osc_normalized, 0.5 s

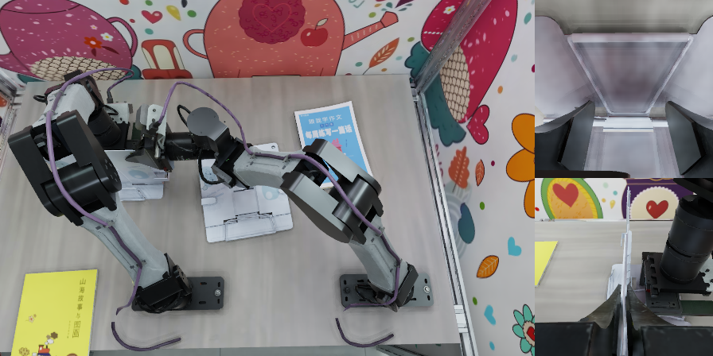R 269 312 166, -4 100 3, 100 4 -3, 3. L 309 396 18, -5 0 -100, 1 -100 0, 74. Camera -23 28 810, 35 0 -94, -2 -100 -1

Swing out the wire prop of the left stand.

[0.000, 0.000, 0.000, 0.000, 0.000, 0.000, 1.00, -0.002, -0.004, 0.001, 0.000, 0.000, 0.000, -0.69]
